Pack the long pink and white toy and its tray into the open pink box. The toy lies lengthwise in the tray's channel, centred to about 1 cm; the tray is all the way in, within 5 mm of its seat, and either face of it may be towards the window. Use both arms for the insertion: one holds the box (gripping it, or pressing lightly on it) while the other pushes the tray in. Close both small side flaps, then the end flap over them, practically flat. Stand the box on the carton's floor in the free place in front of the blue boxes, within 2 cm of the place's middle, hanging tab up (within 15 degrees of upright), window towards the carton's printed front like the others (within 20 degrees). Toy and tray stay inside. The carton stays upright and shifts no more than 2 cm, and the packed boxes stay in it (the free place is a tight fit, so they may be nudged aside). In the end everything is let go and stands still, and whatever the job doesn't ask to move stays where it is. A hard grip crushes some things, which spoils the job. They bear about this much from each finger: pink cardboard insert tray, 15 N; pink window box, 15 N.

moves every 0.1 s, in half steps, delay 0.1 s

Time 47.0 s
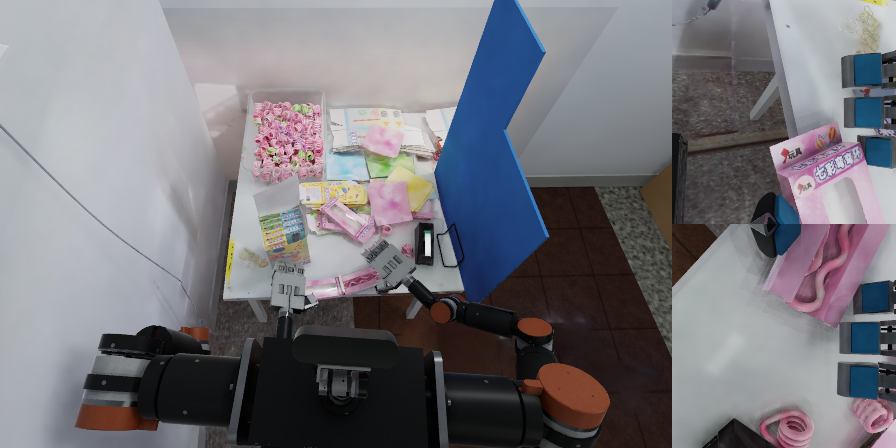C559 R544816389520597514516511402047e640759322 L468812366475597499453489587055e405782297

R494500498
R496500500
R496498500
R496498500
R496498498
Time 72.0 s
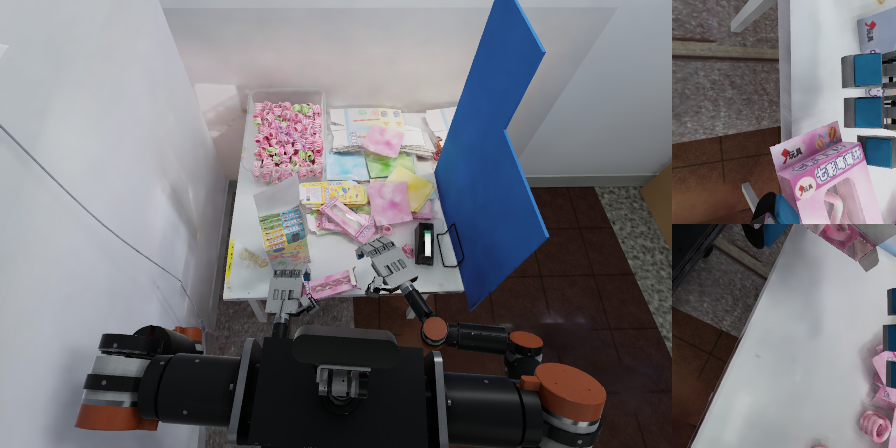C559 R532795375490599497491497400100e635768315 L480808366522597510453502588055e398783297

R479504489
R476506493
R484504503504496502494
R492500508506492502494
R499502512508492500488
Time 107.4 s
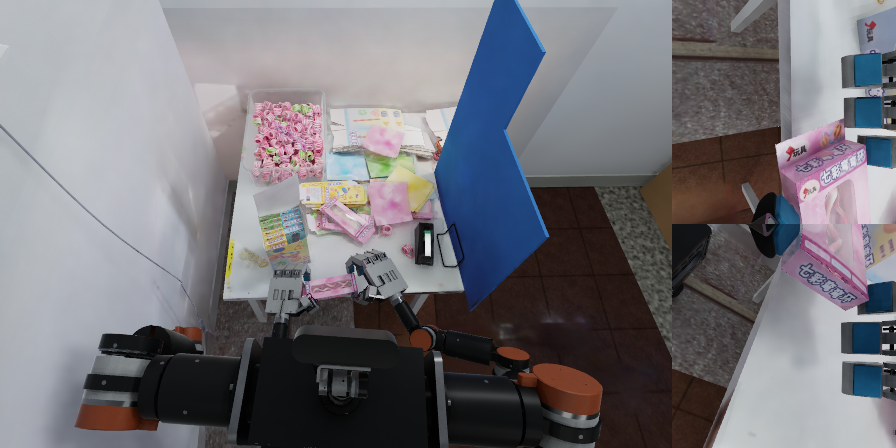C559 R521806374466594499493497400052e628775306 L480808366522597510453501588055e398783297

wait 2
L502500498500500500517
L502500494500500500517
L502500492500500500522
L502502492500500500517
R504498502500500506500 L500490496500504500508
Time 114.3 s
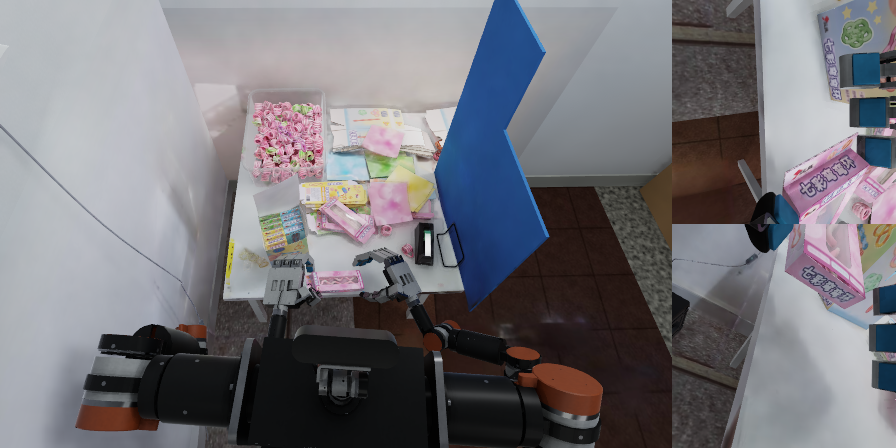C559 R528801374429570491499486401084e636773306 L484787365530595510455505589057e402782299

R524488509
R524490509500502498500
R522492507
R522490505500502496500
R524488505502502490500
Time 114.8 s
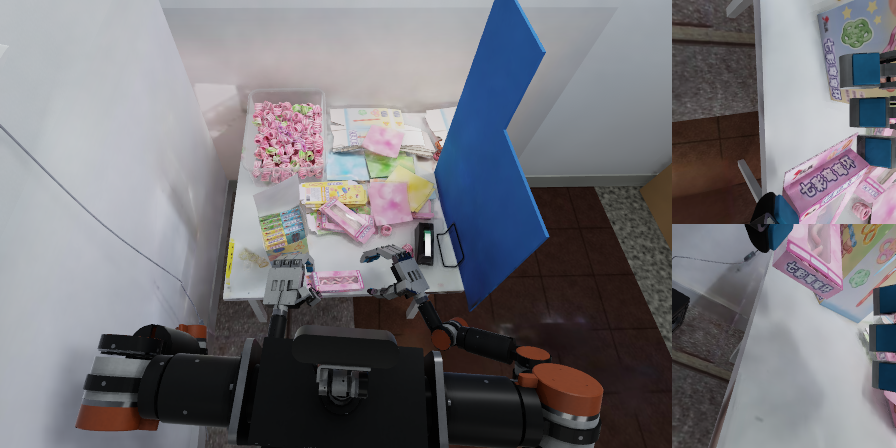C559 R534798376430571492498486401084e641771306 L484787365530595510455505589057e402782299

R524486503504502490500
R524486503504504492500
R526486503502504492500
R520488501500502494500
R520490501502502492500
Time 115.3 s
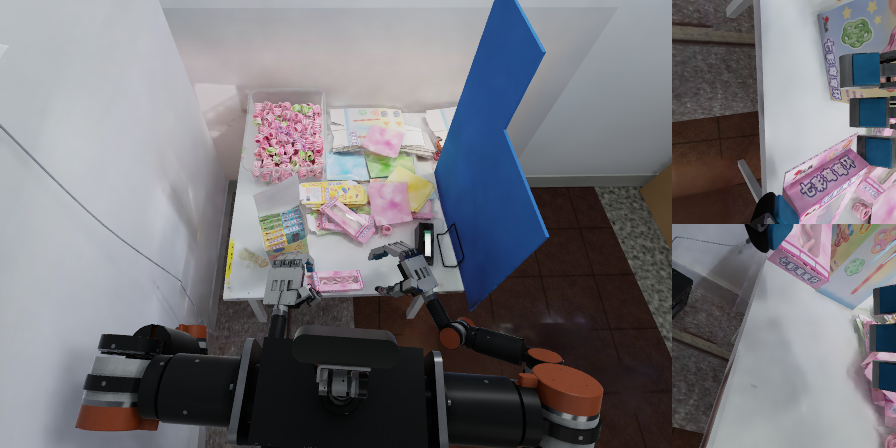C559 R541794377436577495494489401084e648770304 L484787365530595510455505589057e402782299

R522488501504504490500
R524486503502504490500
R524486501502504490500
R524486501502504490500
R522486501502504490500
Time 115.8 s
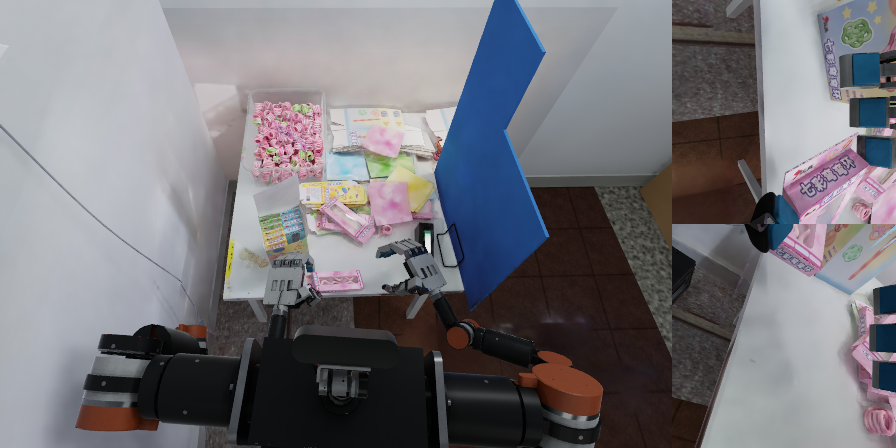C559 R547791377444583499490492401084e653768302 L484787365530595510455505589057e402782299

R522486501502504492500
R520488501502502492500
R518490501502502492500
R516490501502502494500
R516490501502502494500
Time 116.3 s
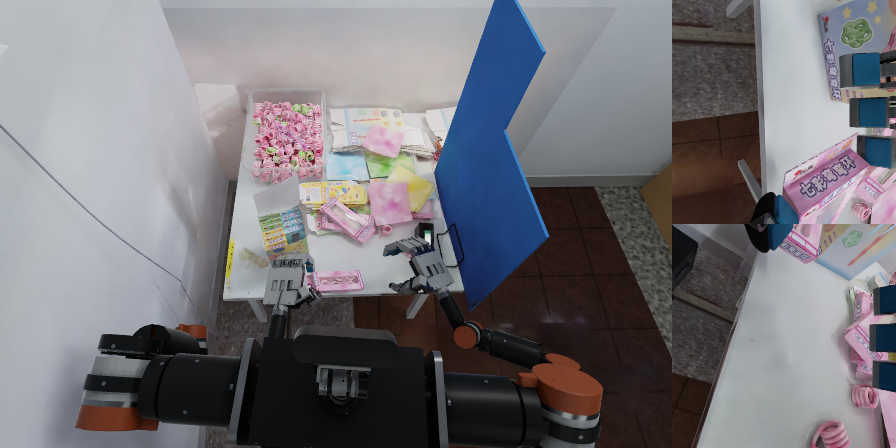C559 R552788378451587502487495401084e656767300 L484787365530595510455505589057e402782299

R512492501
R510494500502502496500
R512494499502502494500
R510494500500502496500
R508496502500502496500
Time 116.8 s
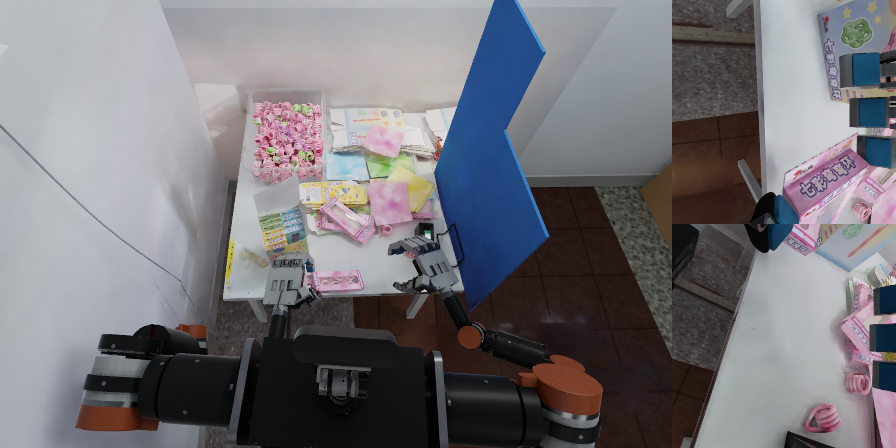C559 R555786378456590504485497401084e658766299 L484787365530595510455505589057e402782299

R508496500
R508494500502500498500
R508496502502502496500
R506496502
R504496500500500498500
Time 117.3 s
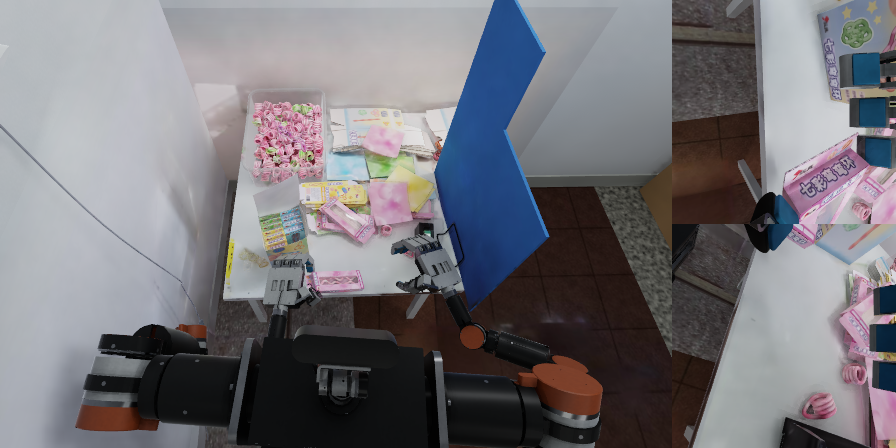C559 R557785378459591506483498401084e659766298 L484787365530595510455505589057e402782299

R506498500
R506498500500502498500e497508488
R504498500e495510486
R502496500500500500500
R504496500
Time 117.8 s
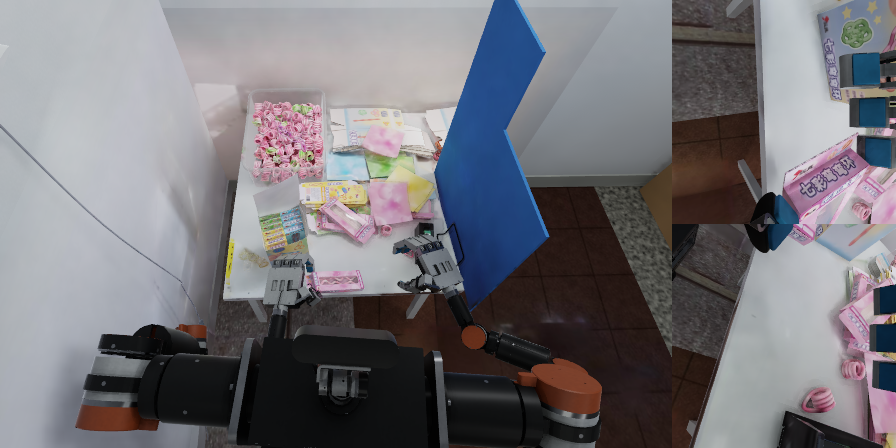C559 R559785378460592506482499402085e659767297 L484787365530595510455505589057e402782299

R504498500502500498500
R504498500
R504498500500502498500
R504498502
R504498500500500498500
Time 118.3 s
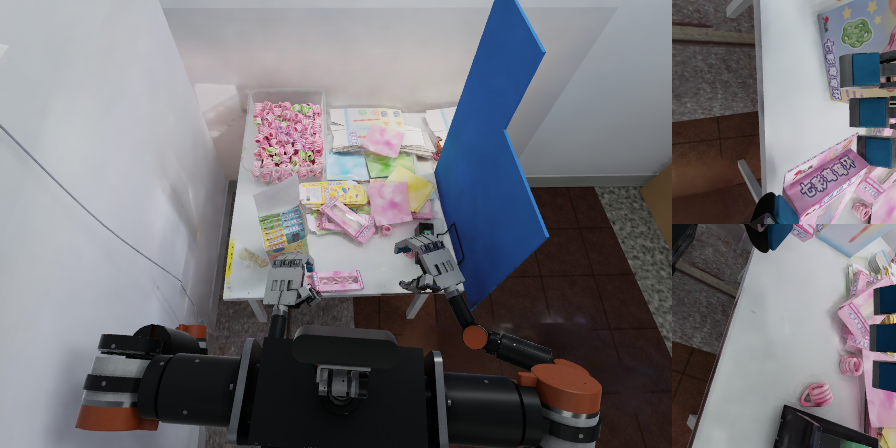C559 R560784378462592507482500402085e660767296 L484787365530595510455505589057e402782299

R504498500
Re495508488
Re495510488
hold
hold
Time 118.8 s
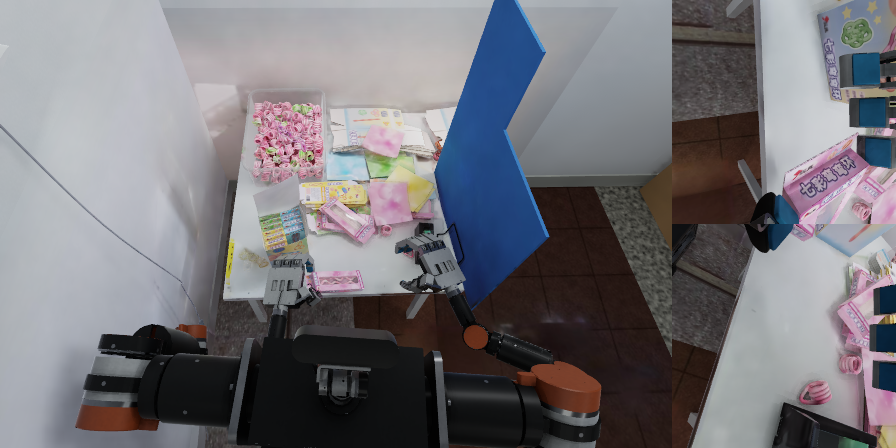C559 R560783378463593507482500402085e659767295 L484787365530595510455505589057e402782299

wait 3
L516488499500510500500
L530476499500520500500
L534470501500522498500
L534470501500522498500
L518482499502512500500
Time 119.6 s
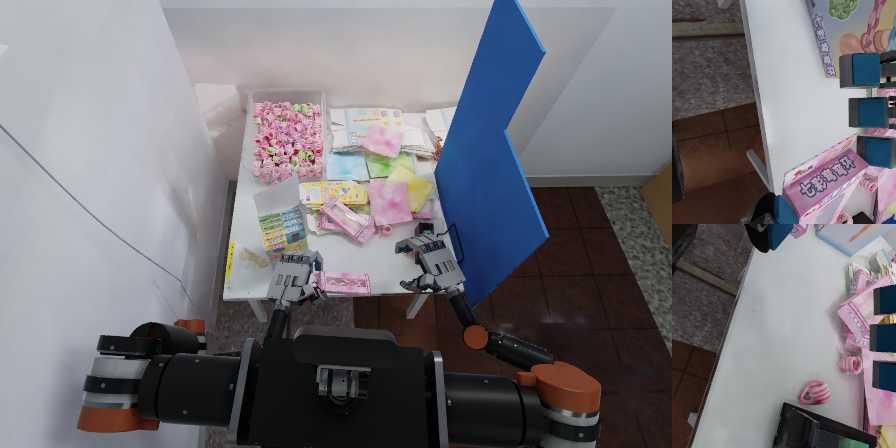C559 R560783378463593507482500402085e659767295 L490782365531595505468505595056e400781303

L504494500
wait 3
L500498502e500500502
L502494508502502500500e500498504
L507490514504504502500e500498506
L509484522506504502500e502496510
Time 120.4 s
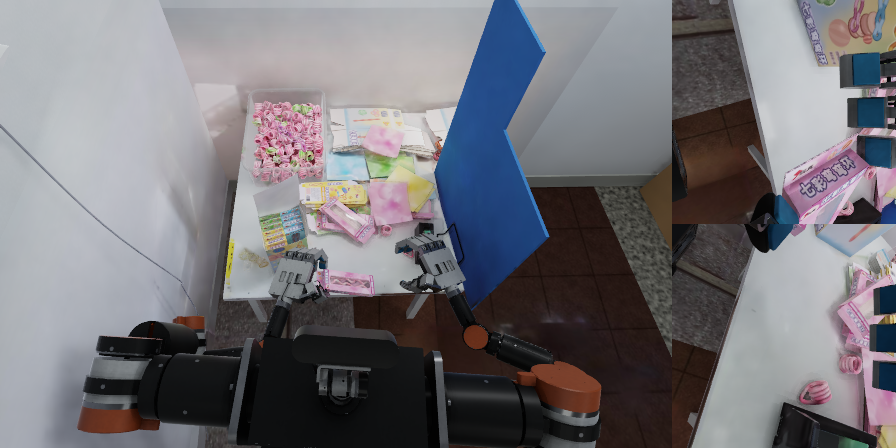C559 R560783378463593507482500402085e659767295 L492780366531595506472503596056e400780305

L513480529510506502500e501496512
L516476535512508503500e501494514
L514472539512508503500e501494518
L516466543514510503500e501492520
L516462547518510505500e503490522
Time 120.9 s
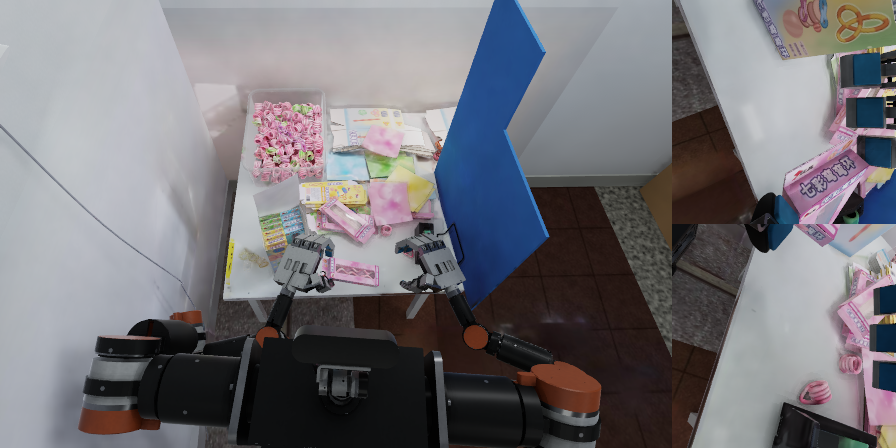C559 R560783378463593507482500402085e659767295 L496773374529595513480493598056e401779309

L516460551518510507500e503488526
L516460555518512509500e503486528
L514456555518514509500e503486528
L511454558521514511500e501484530
L509454558521514511500e503482532
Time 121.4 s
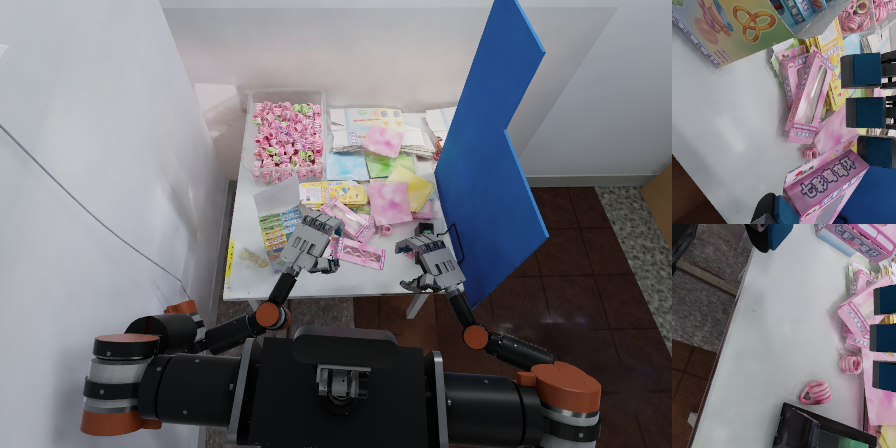C559 R560783378463593507482500402085e659767295 L501762388524593526493474596056e402775316

L507454558519514513500e503482532
L503454558519514515500e503478534
L498454556519514515500e502478536
L492454554519514517500e502476536
L488454553519514517500e502474536
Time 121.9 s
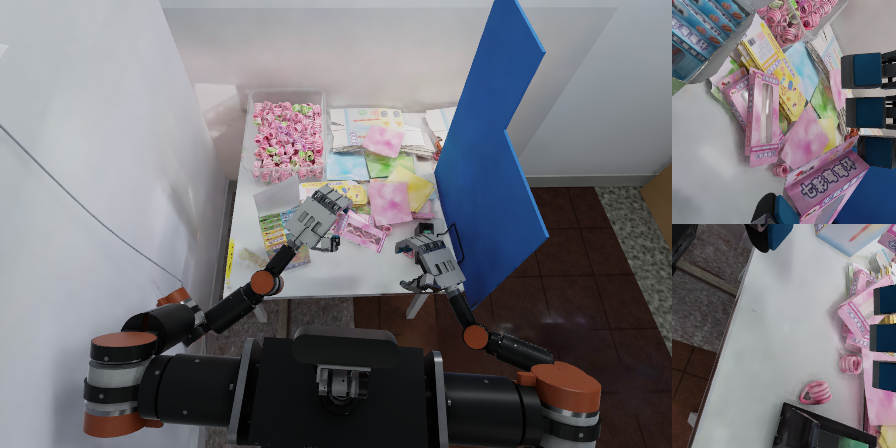C559 R560783378463593507482500402085e659767295 L502751403516590540512458590056e402770325

L484456551517516517500e502472536
L478458549515514519500e500470538
L478458541513514517500e501470534
L462464550515512521500e503470534
L466462538511514520500e501466534
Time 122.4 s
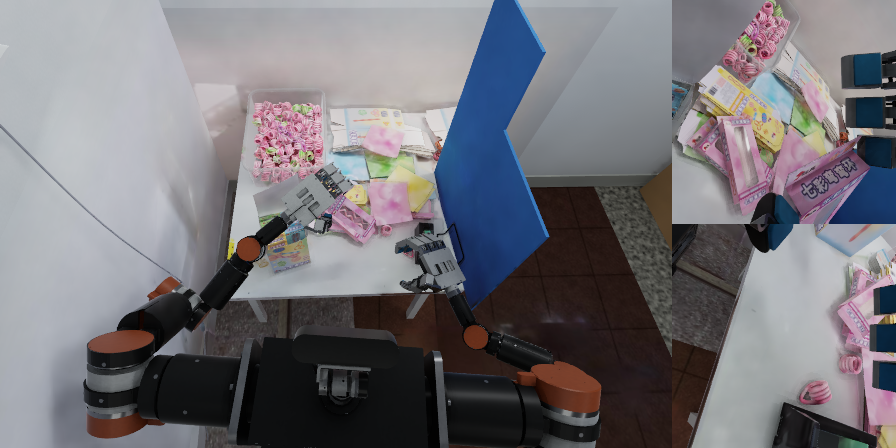C559 R560783378463593507482500402085e659767295 L497740415506585552533449579056e403762334

L461462532509512520500e499466534
L457462528509514518500e499466532
L453464524509514516500e497464530
L451466516507512516500e497464528
L450468512505512516500e497464526
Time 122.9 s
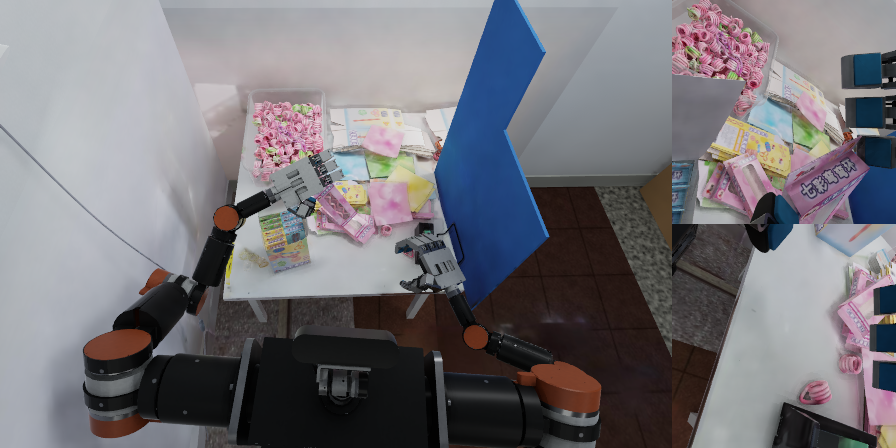C559 R560783378463593507482500402085e659767295 L487731421499581558553451569056e403753342

L450468508505512516500e499462526
L450468502505512514500e497464524
L450470498503512512500e497464522
L452474496503512512500e497466520
L454474492502512510500e497466518
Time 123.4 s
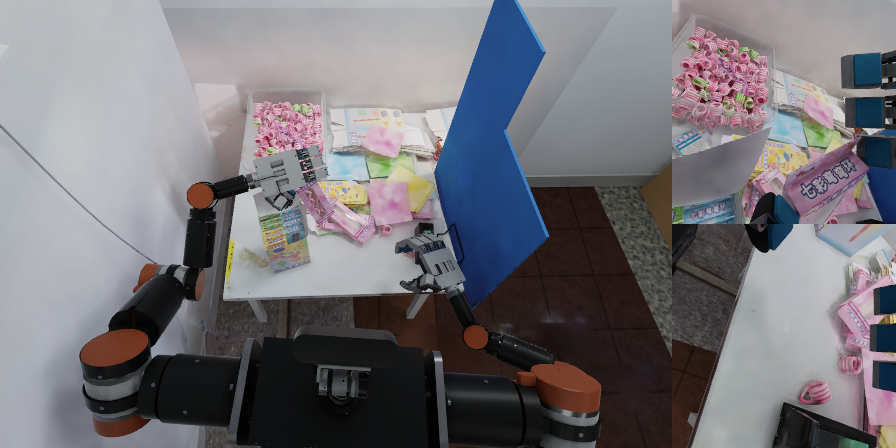C559 R560783378463593507482500402085e659767295 L473724422495579561567458560056e402744349

L456476490500512510500e497468516
L460478490502510508500e497470514
L463478488502510506500e495476512
L465482488500510506500e496476510
L469484487500508506500e496480508
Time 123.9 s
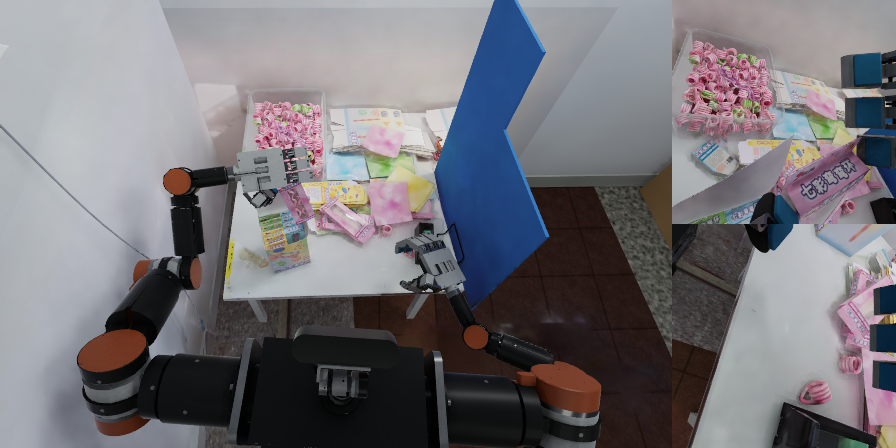C559 R560783378463593507482500402085e659767295 L462719418495578562577463552056e401737352

L475488489502506504500e496486506
L482490491502504502500e498490504
L488492493500504502500e498492504
L492494496e498492502
L496498500e500498500
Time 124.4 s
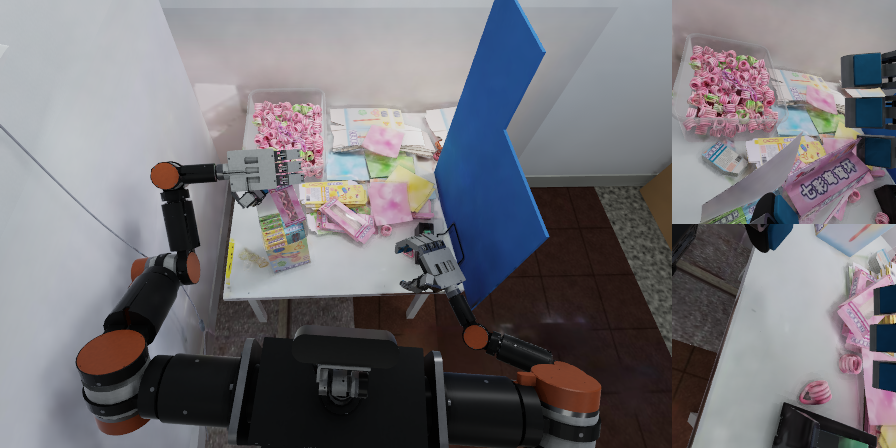C559 R560783378463593507482500402085e659767295 L457717416496578563581466548056e400733354

hold
hold
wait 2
L498506502500500498500
L496514502498498496500
L496518502
